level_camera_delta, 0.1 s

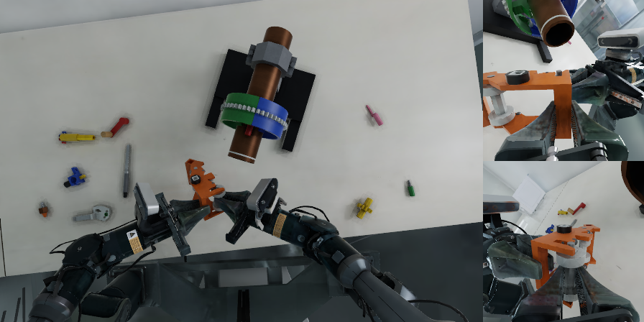R -50 556 -73, -88 36 30, 47 68 56, 14. L -92 538 -89, 84 42 34, 53 -65 -53, 18. Camera 696, -1 100 2, 100 1 0

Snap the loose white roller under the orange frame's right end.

R493497497500500500486 L500500500500500500482
